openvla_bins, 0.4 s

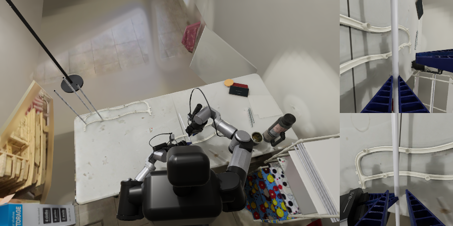R 153 162 1392, -23 48 85, 92 -17 34, 33. L 149 221 1406, 75 -23 62, 42 -56 -72, 11. Camera 1447, -2 -47 -88

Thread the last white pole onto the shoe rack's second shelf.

119 141 151 128 128 128 82 128 128 128 128 128 128 15
